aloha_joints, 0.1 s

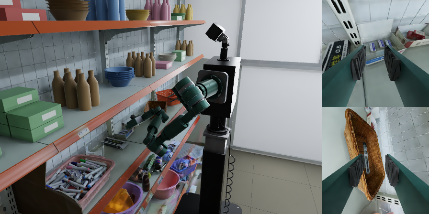R joints 79 -16 -104 -107 -64 -4 61, 430 -459 135, 71 60 -37, 50 -6 86, 36. L joints 46 86 -23 -83 8 76 -70, 530 88 93, 78 -21 -59, -26 -97 0, 30. Camera -225 1396 779, 35 -87 -34, -93 -37 0
[0.807, 1.507, -0.395, -1.457, 0.144, 1.329, -1.225, 0.37, 1.373, -0.275, -1.814, -1.872, -1.113, -0.072, 1.071, 0.45]

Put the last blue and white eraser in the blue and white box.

[0.813, 1.502, -0.393, -1.476, 0.147, 1.332, -1.222, 0.36, 1.373, -0.275, -1.814, -1.872, -1.113, -0.072, 1.071, 0.44]
